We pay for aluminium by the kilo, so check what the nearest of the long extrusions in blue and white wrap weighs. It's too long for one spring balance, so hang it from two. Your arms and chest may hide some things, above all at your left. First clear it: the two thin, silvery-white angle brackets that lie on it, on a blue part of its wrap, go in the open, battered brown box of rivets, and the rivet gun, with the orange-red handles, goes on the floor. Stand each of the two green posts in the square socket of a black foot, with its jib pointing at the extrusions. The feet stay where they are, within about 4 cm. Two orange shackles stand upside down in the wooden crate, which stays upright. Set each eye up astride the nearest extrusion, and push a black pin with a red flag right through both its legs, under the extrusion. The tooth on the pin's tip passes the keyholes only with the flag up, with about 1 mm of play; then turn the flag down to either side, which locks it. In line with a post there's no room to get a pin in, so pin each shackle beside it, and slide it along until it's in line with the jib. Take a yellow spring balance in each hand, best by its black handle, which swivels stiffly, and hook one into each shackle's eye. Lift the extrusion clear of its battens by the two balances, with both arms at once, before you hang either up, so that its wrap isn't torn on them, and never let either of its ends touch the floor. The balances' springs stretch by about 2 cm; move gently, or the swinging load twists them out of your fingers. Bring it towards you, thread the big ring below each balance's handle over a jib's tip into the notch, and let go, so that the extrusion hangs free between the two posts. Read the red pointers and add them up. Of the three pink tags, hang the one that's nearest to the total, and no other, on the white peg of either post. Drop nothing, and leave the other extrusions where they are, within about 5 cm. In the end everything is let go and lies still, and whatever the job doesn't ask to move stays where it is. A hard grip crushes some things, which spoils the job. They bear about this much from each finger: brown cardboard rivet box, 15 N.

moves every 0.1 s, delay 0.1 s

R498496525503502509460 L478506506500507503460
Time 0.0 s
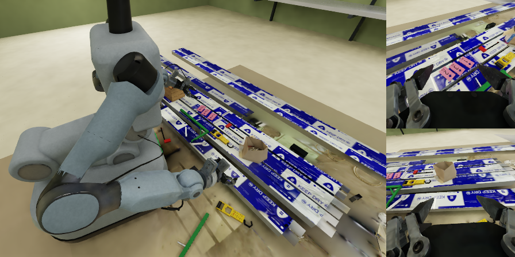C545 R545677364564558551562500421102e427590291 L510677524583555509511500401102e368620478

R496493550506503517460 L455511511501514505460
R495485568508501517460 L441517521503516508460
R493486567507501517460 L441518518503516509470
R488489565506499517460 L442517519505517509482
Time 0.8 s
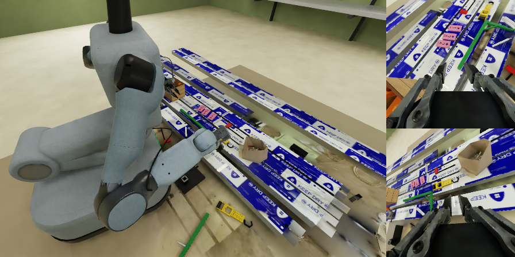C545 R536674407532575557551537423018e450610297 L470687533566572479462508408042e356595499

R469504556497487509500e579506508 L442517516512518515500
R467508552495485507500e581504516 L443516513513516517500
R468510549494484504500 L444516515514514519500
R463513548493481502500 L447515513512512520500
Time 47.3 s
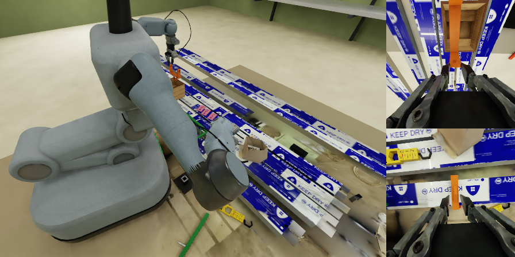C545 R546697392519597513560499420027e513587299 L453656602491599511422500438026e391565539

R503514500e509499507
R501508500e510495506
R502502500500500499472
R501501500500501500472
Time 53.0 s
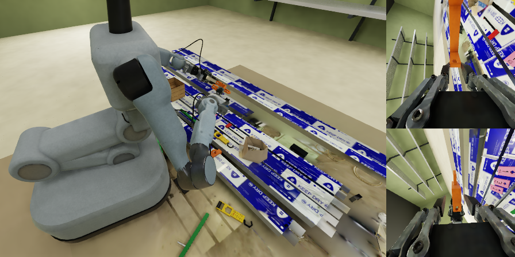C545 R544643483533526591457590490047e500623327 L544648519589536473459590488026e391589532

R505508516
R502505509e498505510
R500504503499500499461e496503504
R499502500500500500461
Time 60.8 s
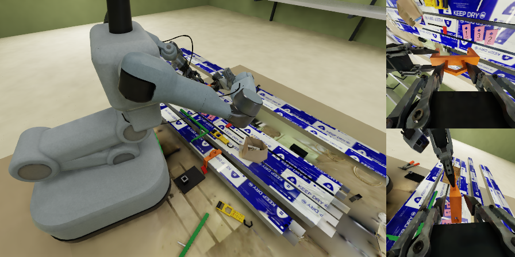C545 R524646503448552568563470572047e542588366 L517648511568573498448551569050e383563536

R502501500
R512492486
R522482473
R532495467496503497473 L481516511496490502490
R532512469493504495473 L462532521492481504490
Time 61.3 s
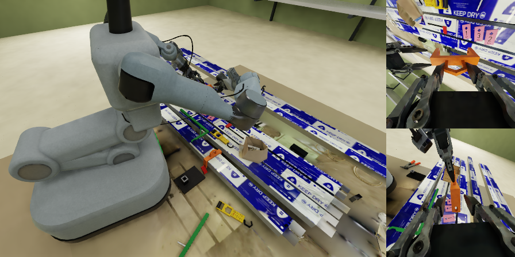C545 R531643495450554567564470571043e543586361 L516648512569573499446552566050e384561537

R528531470490505494481 L447542524492479508490
R529541472489506492494e498504489 L444542524492479508490
R528544474489506492500e497507493 L442536524492481508490
R527543476489507493500 L440532526491482508490
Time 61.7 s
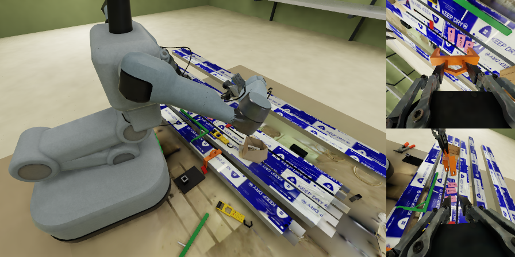C545 R544656484461568562566474570020e543584355 L498662521562578509426554539050e390542539

R530544474489507493500 L439526528492483508490
R530545473489506493500 L438522528493484509490
R531546472488507492500 L437517527494485510490
R530546473488507492500 L436514527495485510490
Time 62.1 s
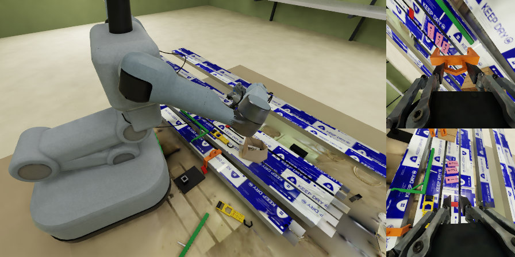C545 R557673473475581553570477567020e543585354 L474672530549586512413548512050e395529538

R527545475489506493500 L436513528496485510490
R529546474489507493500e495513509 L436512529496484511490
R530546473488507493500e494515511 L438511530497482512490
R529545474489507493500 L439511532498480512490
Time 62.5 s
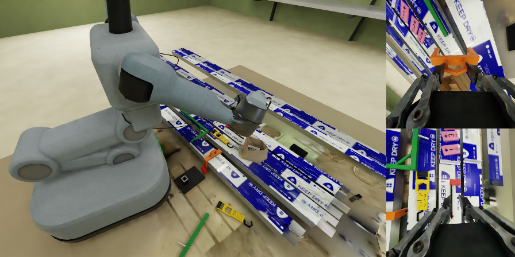C545 R569692462490591540574480564020e542588357 L448678540533593515407535488050e397521536

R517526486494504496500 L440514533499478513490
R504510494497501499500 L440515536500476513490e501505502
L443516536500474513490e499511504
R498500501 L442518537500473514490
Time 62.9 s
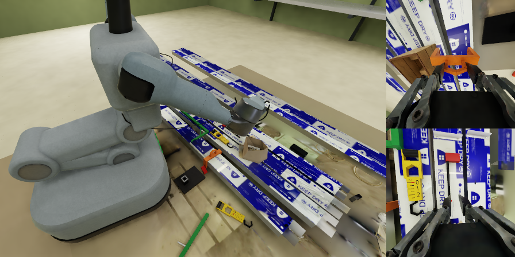C545 R575701457496594534576481562020e541591360 L424684552509598519412517455050e397521536

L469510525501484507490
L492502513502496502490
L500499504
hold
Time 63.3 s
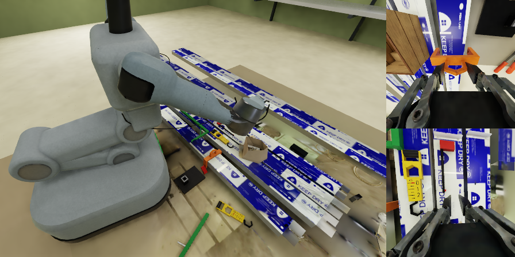C545 R575701458496594533576481562020e541591360 L413687559496598520421509440050e396525537

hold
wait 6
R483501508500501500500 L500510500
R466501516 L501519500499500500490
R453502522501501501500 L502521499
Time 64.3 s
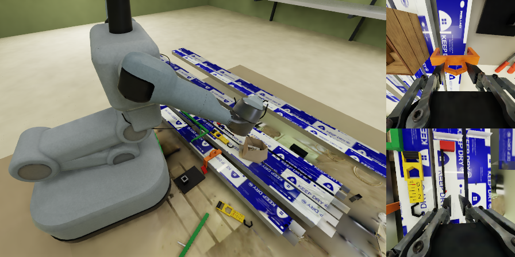C545 R572701459498595533577481561020e540591360 L413690559496598520421509440050e395528538

R453501522 L503515502
R470500515 L505511504498500502490
R488499508 L507510504496500505490
L509511507498499504490
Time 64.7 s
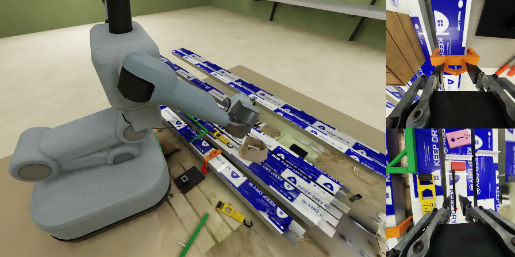C545 R558702465497594533577481561020e539594360 L413695559492598516420504440050e392536539

L508516504498499502490
L502524500
L502530503
L500528500
